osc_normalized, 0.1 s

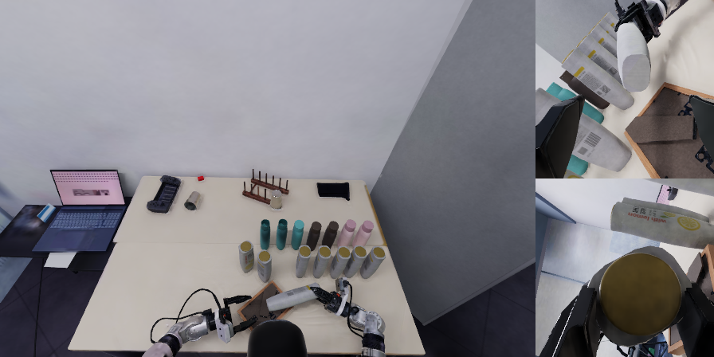R 273 -136 124, 48 86 16, 25 4 -97, 43. L 217 74 123, 25 -97 -2, -69 -16 -71, 76. Camera -43 44 1009, 69 -4 -72, -4 -100 2

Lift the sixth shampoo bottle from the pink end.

[0.000, 0.000, 0.000, 0.006, -0.005, 0.000, 0.63, 0.000, 0.000, 0.000, 0.000, 0.000, 0.000, -0.84]
